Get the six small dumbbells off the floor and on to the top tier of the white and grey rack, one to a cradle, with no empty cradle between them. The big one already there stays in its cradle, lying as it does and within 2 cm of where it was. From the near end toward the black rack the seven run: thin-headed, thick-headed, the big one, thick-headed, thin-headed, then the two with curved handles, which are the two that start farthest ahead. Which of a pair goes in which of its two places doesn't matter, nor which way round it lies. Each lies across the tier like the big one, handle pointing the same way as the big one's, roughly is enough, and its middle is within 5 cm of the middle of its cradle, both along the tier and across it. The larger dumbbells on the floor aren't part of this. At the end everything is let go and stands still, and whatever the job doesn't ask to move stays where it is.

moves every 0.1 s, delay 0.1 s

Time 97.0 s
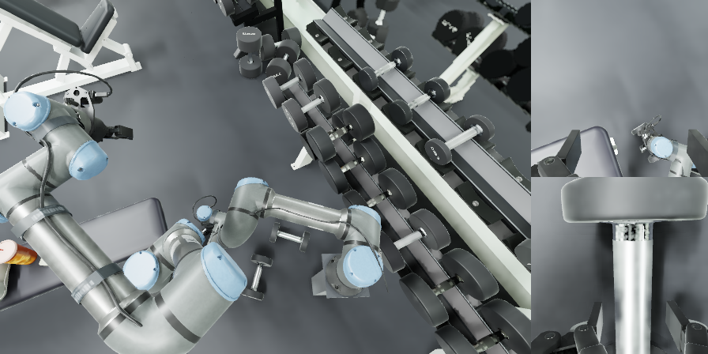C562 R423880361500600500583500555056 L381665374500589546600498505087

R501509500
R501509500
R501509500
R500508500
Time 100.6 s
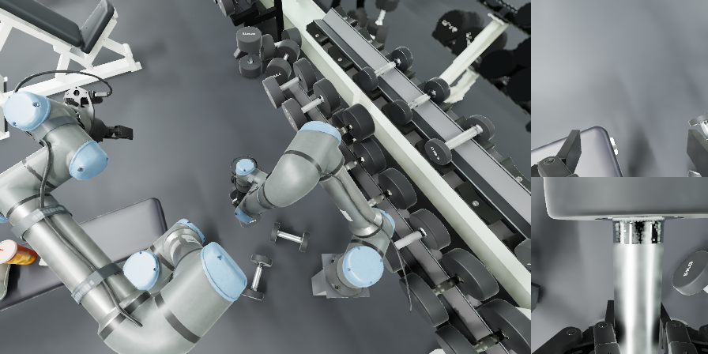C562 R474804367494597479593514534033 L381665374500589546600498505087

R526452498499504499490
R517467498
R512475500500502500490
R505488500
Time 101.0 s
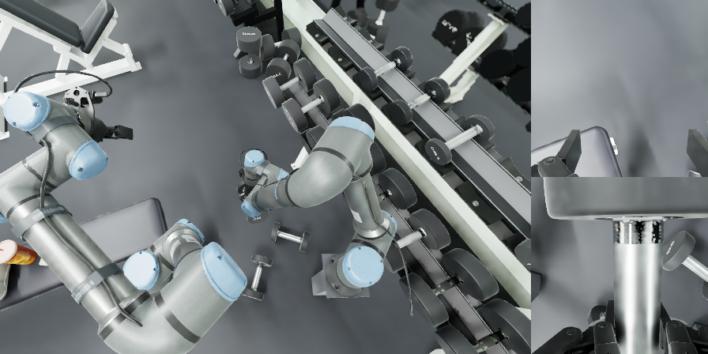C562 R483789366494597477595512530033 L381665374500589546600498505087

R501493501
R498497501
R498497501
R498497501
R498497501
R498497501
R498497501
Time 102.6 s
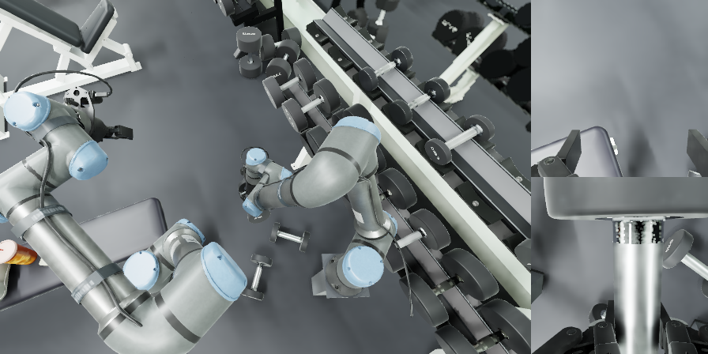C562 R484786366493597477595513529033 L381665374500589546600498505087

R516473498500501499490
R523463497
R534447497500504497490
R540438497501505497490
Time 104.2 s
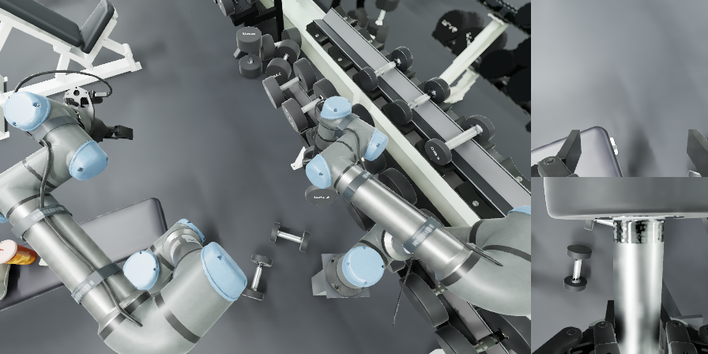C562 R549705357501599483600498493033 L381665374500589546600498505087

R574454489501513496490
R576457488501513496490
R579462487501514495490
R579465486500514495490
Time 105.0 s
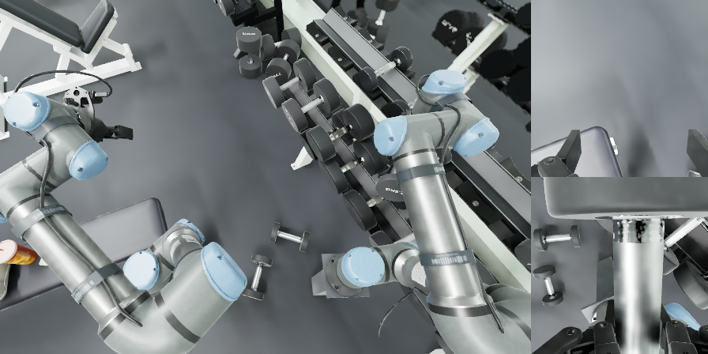C562 R608675346506598483590487458033 L381665374500589546600498505087

R581473477499514495490
R581474476498514495490
R580475473498514495490
R580476471498514495490
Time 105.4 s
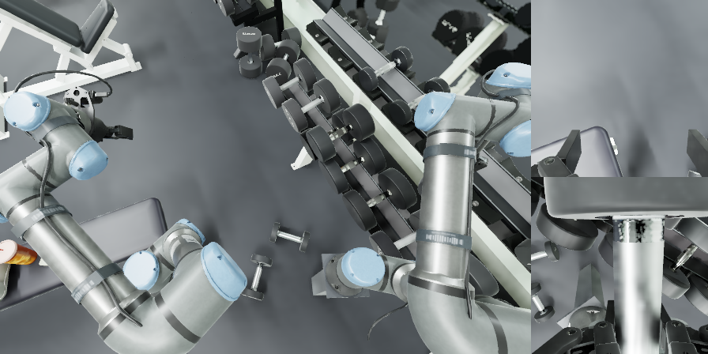C562 R633666339508598481581483445033 L381665374500589546600498505087

R580476468499513495490
R580477467499513496490
R579478464500512496490
R578479462500512496490
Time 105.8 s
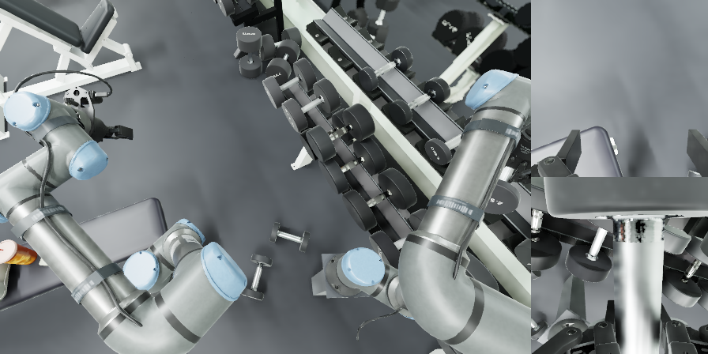C562 R661658327510597479570478432033 L381665374500589546600498505087

R576480458500511496490
R576481456500511496490
R575484452500511496490
R575486451500510496490
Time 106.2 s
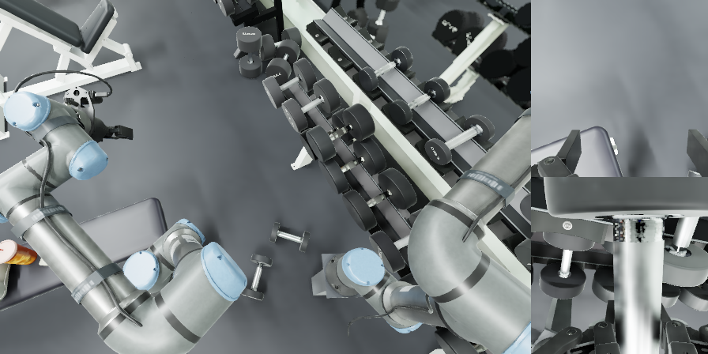C562 R688650312511597478558476423033 L381665374500589546600498505087

R572491447501509496490
R571494445501509496490
R567500440501508496490
R566503439501507496490
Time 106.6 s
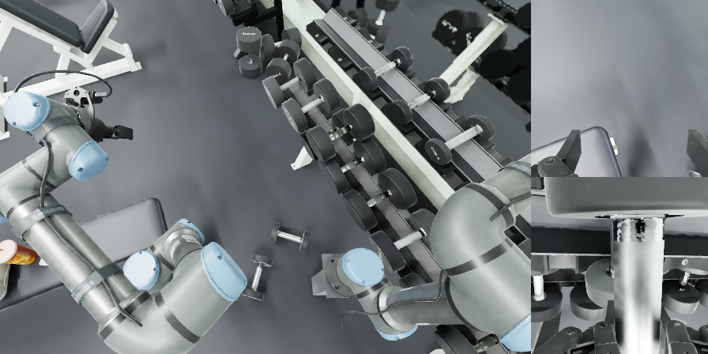C562 R713646293513597478548475416033 L381665374500589546600498505087

R562510434501506496490
R560512433502505496490
R556518431502504496490
R553520430502503495490
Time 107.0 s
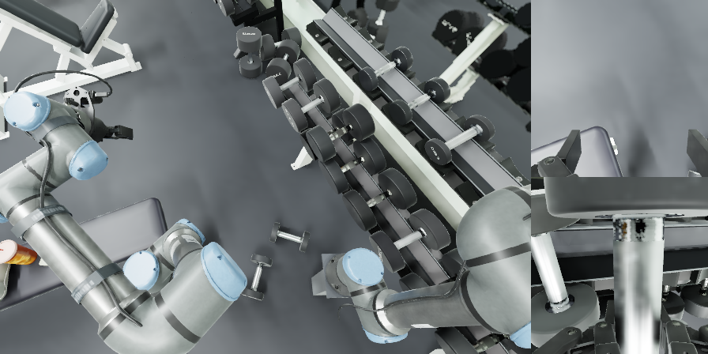C562 R734649270516596479540474412033 L381665374500589546600498505087

R549525428501503495490
R546527427501502495490
R542531426501501495490
R540533426501501494490
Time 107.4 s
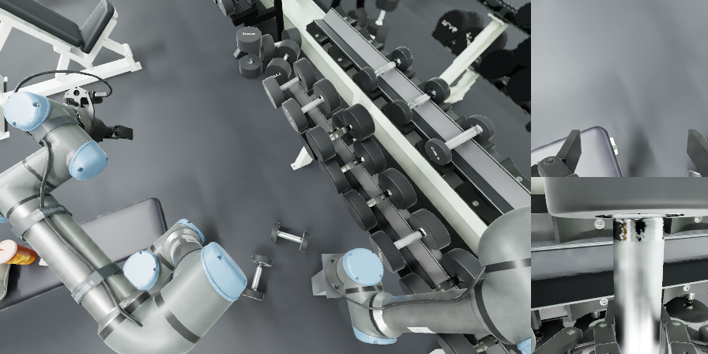C562 R751658244521596481536474410033 L381665374500589546600498505087

R537535425501500493490
R535536425500500493490
R531537429500499493490
R528538433499499493490
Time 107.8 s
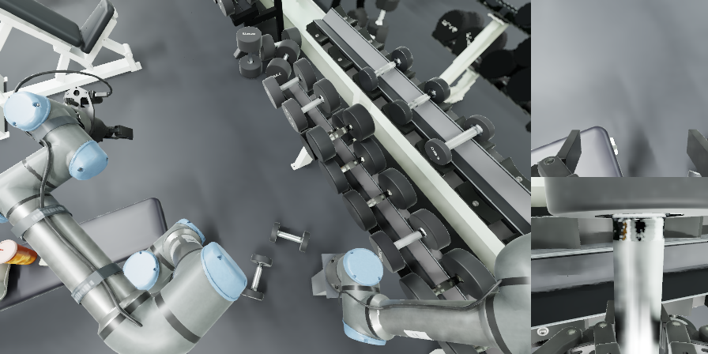C562 R764670218529594482534473410033 L381665374500589546600498505087

R524538445500498493490
R521539454499498495490
R516538472500499497490
R514535481499499498490
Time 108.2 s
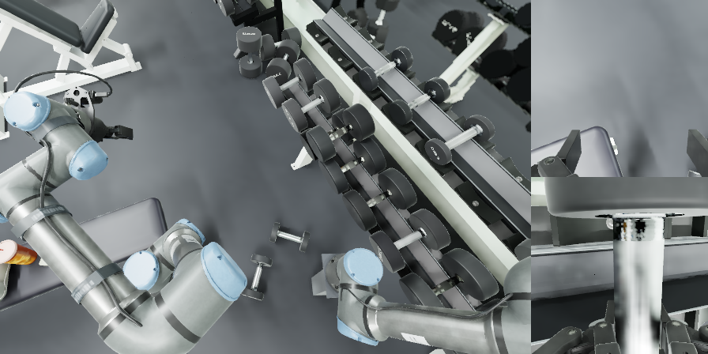C562 R772684199536592483533470411033 L381665374500589546600498505087

R509526493
R507520496
R503510499
R503505500
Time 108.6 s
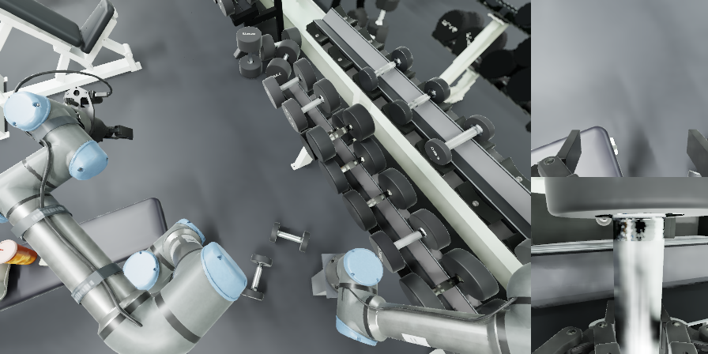C562 R775692196537591483534469411033 L381665374500589546600498505087

R502501500
R502501500
R502501500
R502501500
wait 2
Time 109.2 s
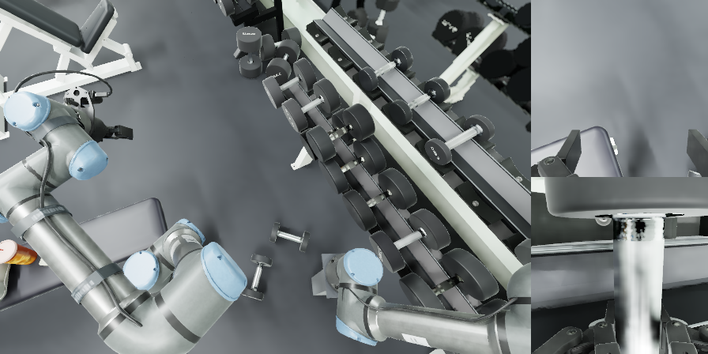C562 R775693196537591482534469411033 L381665374500589546600498505087

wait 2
R499502499
R498504499500500499490
R497509499
R496510499
R498508499
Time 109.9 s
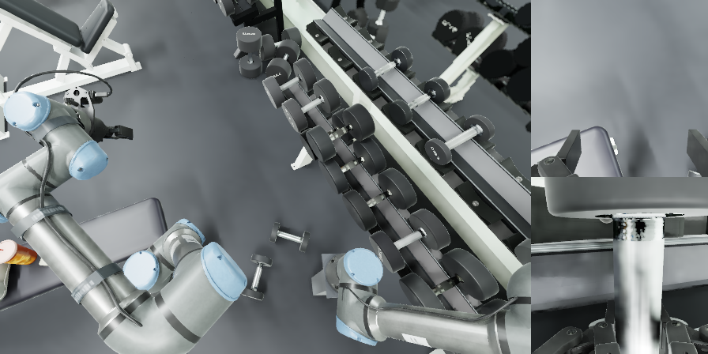C562 R775697196538591482533469411033 L381665374500589546600498505087

R499508500
R501506500
R501507501
R502504501
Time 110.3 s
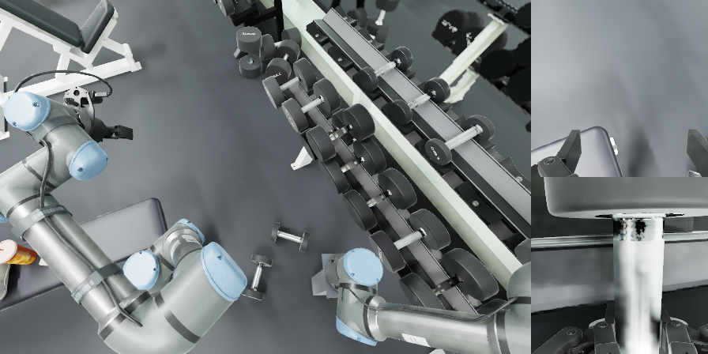C562 R775700196538591482533469411033 L381665374500589546600498505087

R501505501
R501502500501500499524
R500501500501500499524
R500500500501500499524
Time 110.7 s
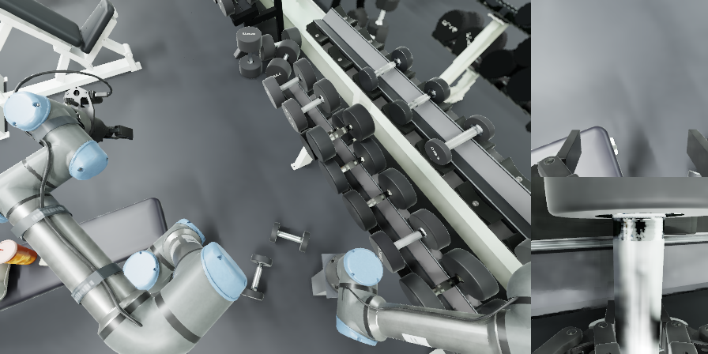C562 R776701196539590483533469411037 L381665374500589546600498505087

R497502499500501501516
R497504499
R497504499
R499502500
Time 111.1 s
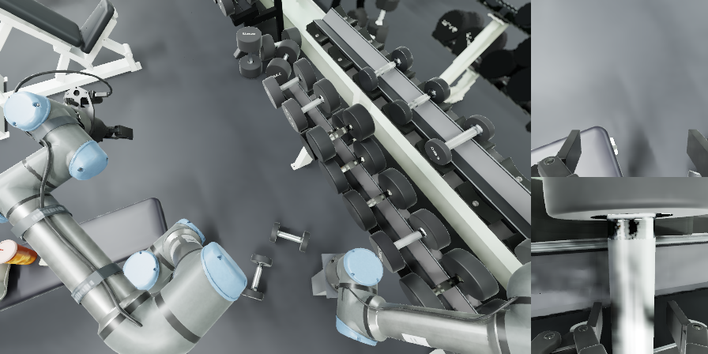C562 R775700196539590482532469411057 L381665374500589546600498505087

hold
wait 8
R496493502 L499500501
R493484504 L497500502
R484465508 L494500506
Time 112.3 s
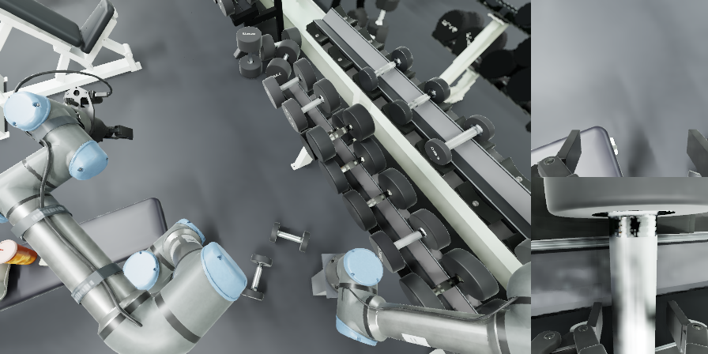C562 R775700196539591483532469411057 L381666374500589546600498505087

R479451511 L491499508
R461445525499498503500 L488499512
R448450537499497506500 L486499513
R434464549499496508500 L483500517
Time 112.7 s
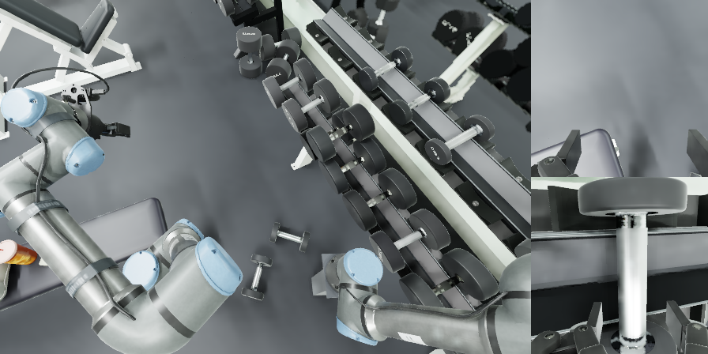C562 R765684201537591483534469411057 L378666377500589546600498505087

R431474551499496508500 L481500518
R427487552499496509500 L479499520
R426490551498496509500 L478499520
R425497550499496509500 L478499521
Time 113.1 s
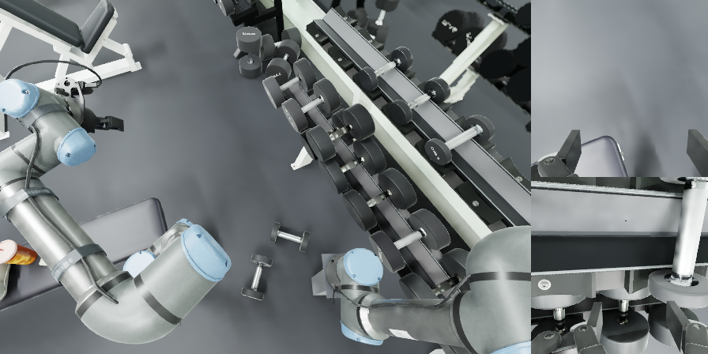C562 R740676219527595483541472413057 L371666383500589546600498505087

R424499550498496509500 L478500521
R425504551499496509500 L479499520
R427508552498496508500 L479499519
R429513554499496508500 L481499518
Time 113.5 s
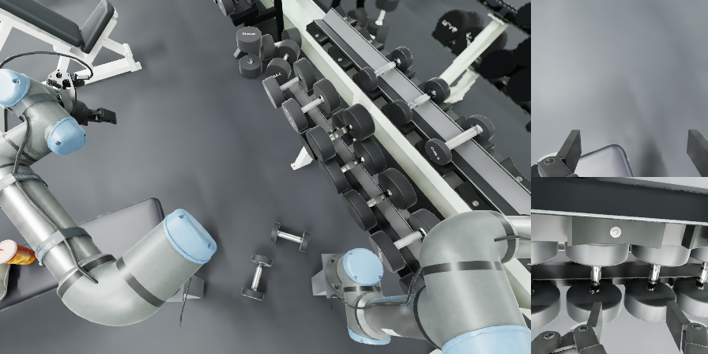C562 R713676237517597482548476416057 L363666391500589546600498505087

R430515555499496507500 L483500517
R432518556499496507500 L486500513
R433521556499496507500 L489499511
R435524557499495507500 L492499507
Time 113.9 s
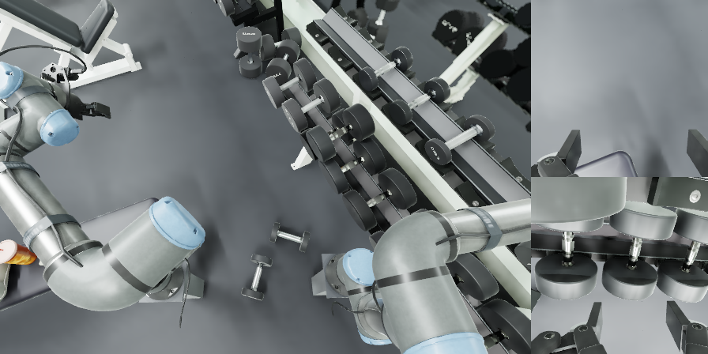C562 R687682256509598481554479419057 L358666396500589546600498505087

R436526558499495506500 L494499506
R437529558499495505500 L497500503
R438531558499495505500 L499499502
R439532557499494505500
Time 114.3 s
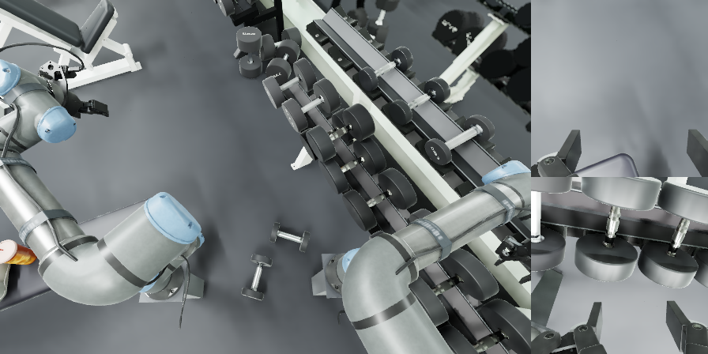C562 R664691277503598480560482422057 L356666398500589546600498505087

R440533557499494505500
R440534556499494505500
R439534555498494505500
R438534553498493505500
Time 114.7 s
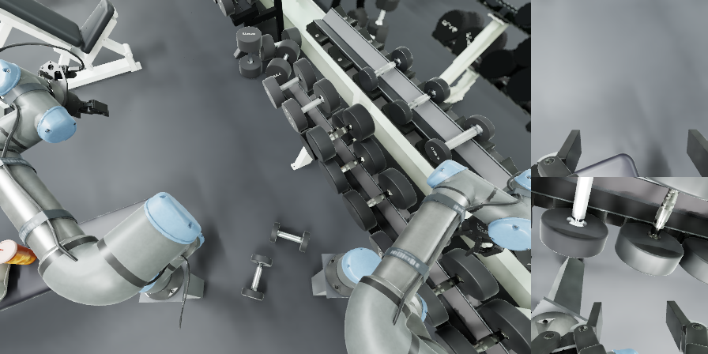C562 R643703297498598479567485427057 L356666398500589546600498505087

R437534551498493504500
R436536548498493504500
R434536546498494503500
R432538541497494502500
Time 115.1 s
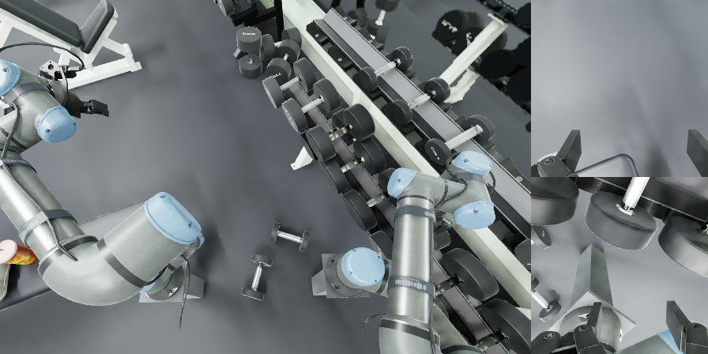C562 R617717317495597475574487434057 L356666398500589546600498505087

R431538538497494501500
R430540533497493500500
R428541529497493500500
R426542522498493499500
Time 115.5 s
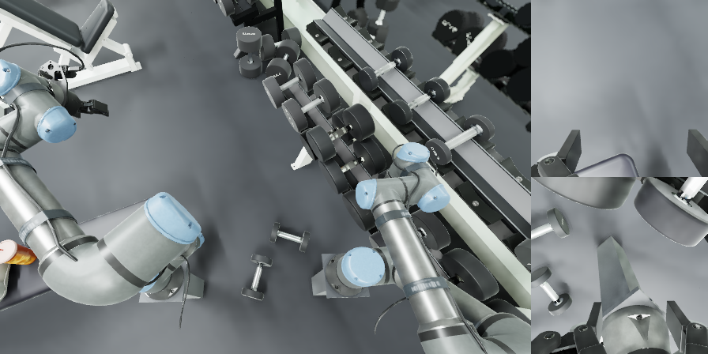C562 R596729328496596472578485439057 L356666398500589546600498505087

R424543519498493499500
R424544512498492498500
R424545509498492497500
R425546502499492496500
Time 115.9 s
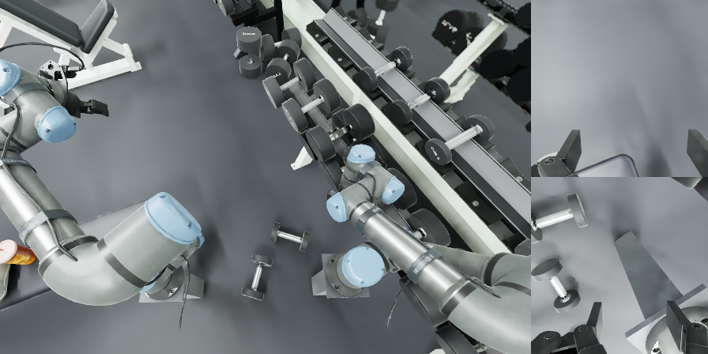C562 R569744335501595470583483447057 L356666398500589546600498505087

R425547498500493496500
R427549491502493497500
R429551488502493497500
R433553482503493497500
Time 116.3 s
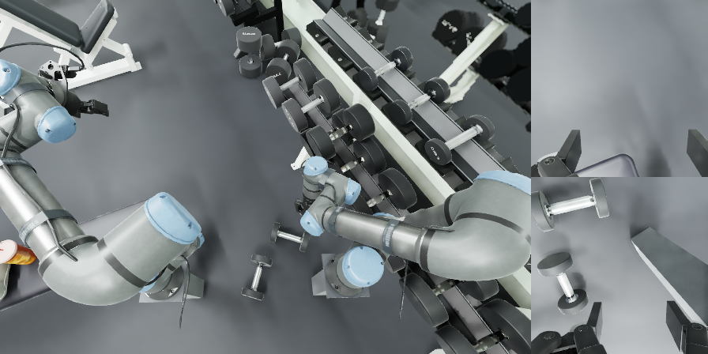C562 R542761334507595471587479455057 L356666398500589546600498505087

R436555478503493497500
R439557472505493499500
R443559470505494500500
R448561467506494501500
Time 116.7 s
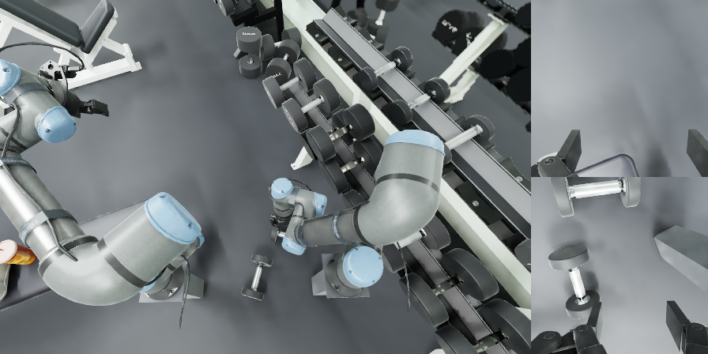C562 R518781326512596476590479461057 L356666398500589546600498505087

R451562467506495501500
R454565465507494503500
R456567464507494503500
R462570463508494504500
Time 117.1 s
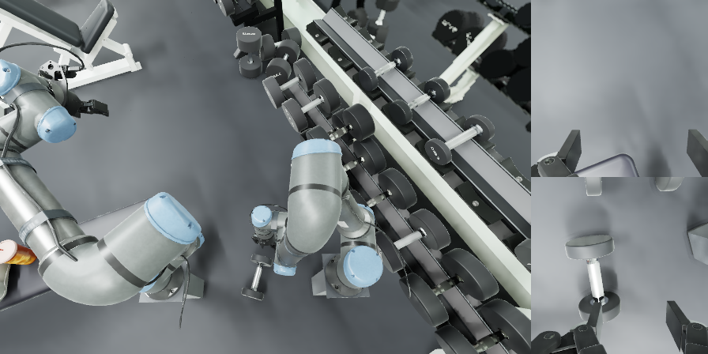C562 R501804314511598485593485466057 L356666398500589546600498505087

R465572464508495505500
R473575466507496506500
R478576468506496505500
R488571475505497504500
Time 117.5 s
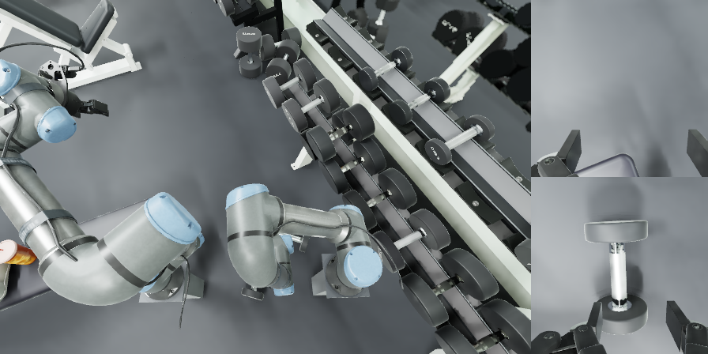C562 R488830302505600495595494470057 L356666398500589546600498505087

R493566481504497504500
R499554490502498503500
R501546493
R502531497
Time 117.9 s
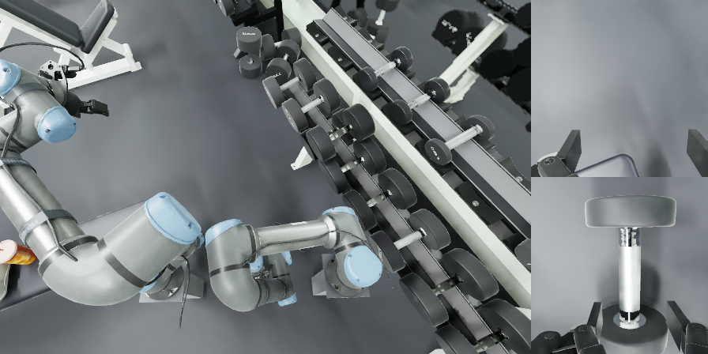C562 R486852296501600499596499473057 L356666398500589546600498505087

R502523498
R501510500
R501505500
hold
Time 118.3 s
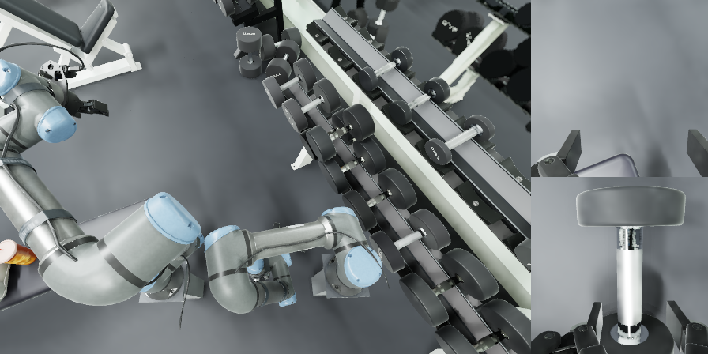C562 R486860295501600499596499473057 L356666398500589546600498505087

hold
R501504499
R501507499
R500516498501501500500
R499522497
R500527497501502500500
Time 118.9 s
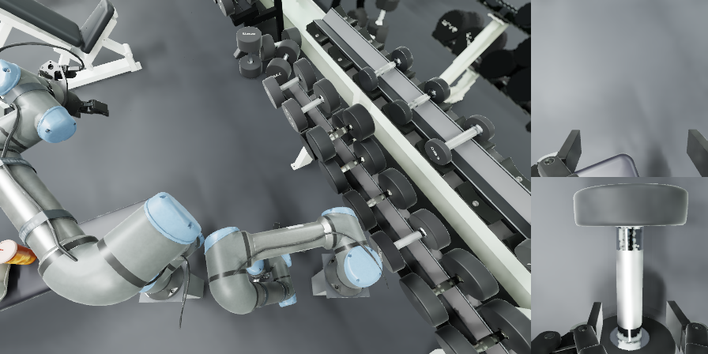C562 R486864295500600500596500472057 L356665398500589546600498505087

R501527498
R501522499
R500517499
R500511499
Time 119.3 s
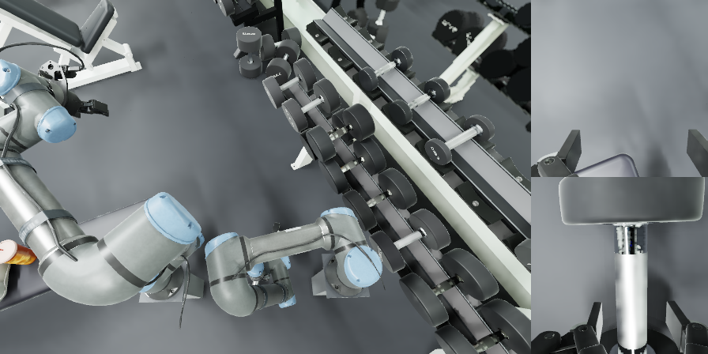C562 R486872294500600500596500471057 L356665398500589546600498505087

R500508499
R501506499
R500506500
R500506500
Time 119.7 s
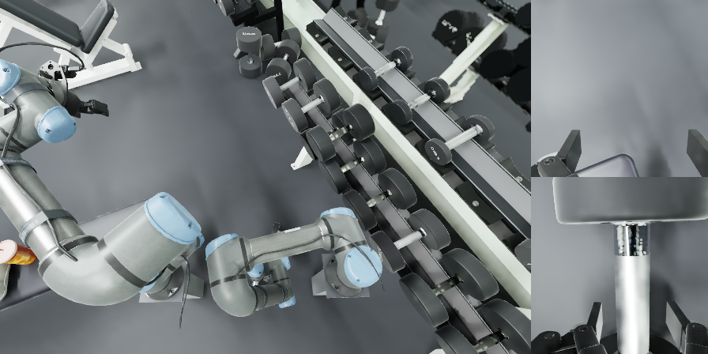C562 R486875294500600500596500471057 L356665398500589546600498505087

R500507500
R501506500
R501507500
R501506500
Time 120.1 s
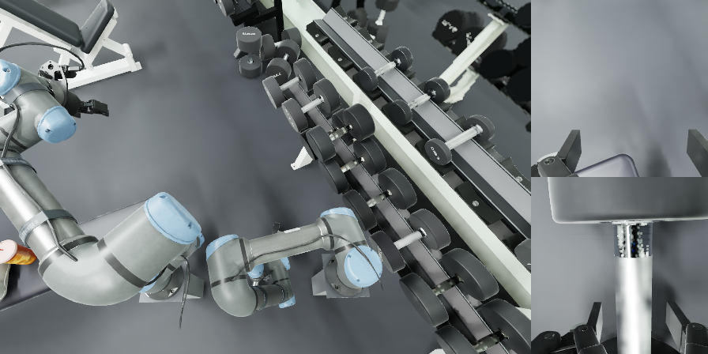C562 R486877294500600500596500471057 L356665398500589546600498505087

R501507500
R501506500
R500506500
R501506500500500500483
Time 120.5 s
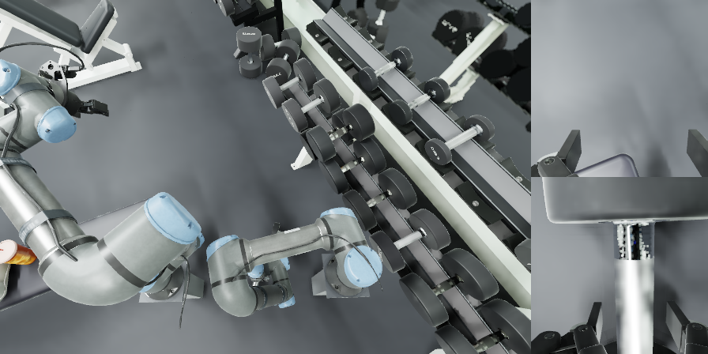C562 R486879294500600500596500471057 L356665398500589546600498505087

R500506500499500500483
R501506500500500500484
R500506499
R501506499
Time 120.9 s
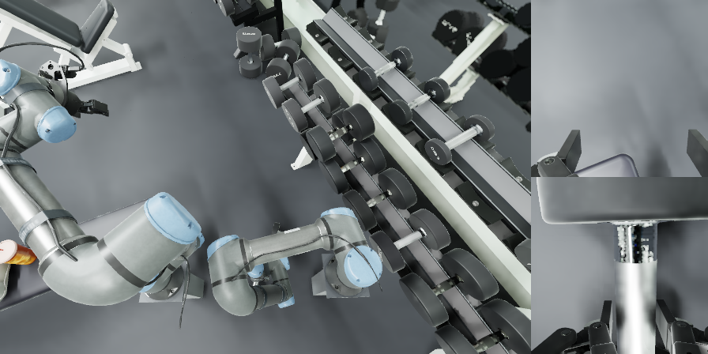C562 R486882294500600500596500471039 L356665398500589546600498505087

R500506499
R501506500
R500507500
R501504500
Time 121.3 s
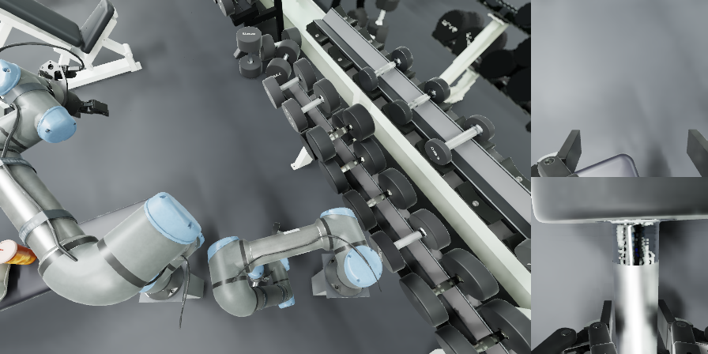C562 R486884294500600500596500471039 L356665398500589546600498505087

R500502500
hold
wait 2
R501500500500500500490
R501500500500500500490
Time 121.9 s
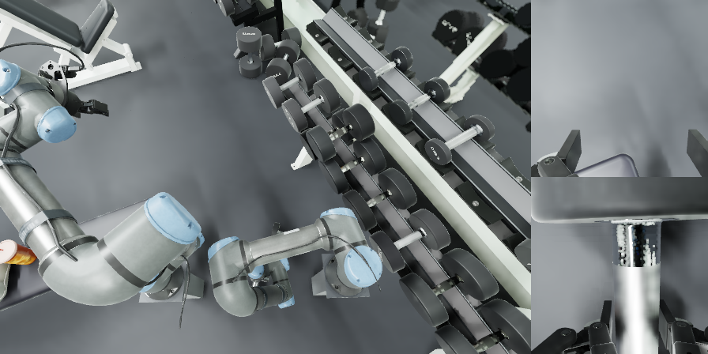C562 R486884294500600500596500471039 L356665398500589546600498505087

R501500500500500500490
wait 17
R500499500
hold
hold
hold
hold
hold
R500498500
R500497500
R500493500
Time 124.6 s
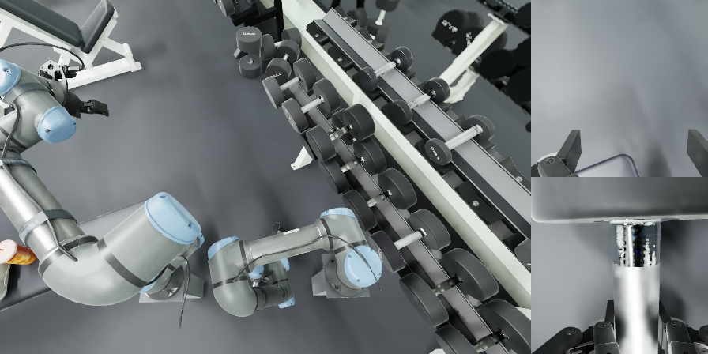C562 R486884294500600500596500471033 L356665398500589546600498505087

R499490499
R497480499
R500500500500500500490
hold
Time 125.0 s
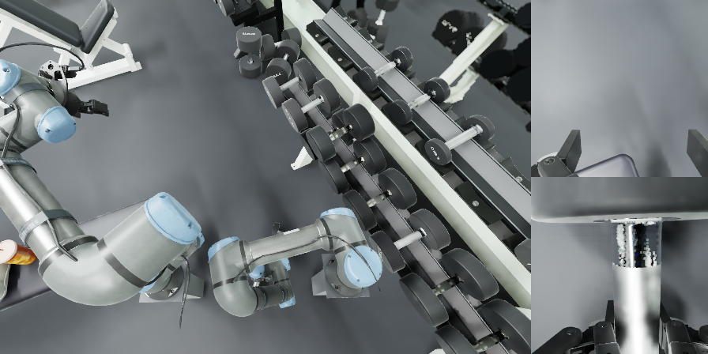C562 R488885295501600501596499471033 L356665398500589546600498505087

R497493500
R496493499
R495494498
R492489497
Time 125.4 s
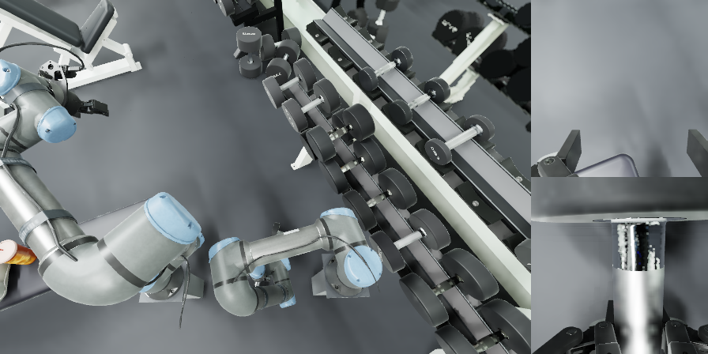C562 R489887295502600501596498471032 L356665398500589546600498505087

R490487496
R489491496
R490497496
R489493496
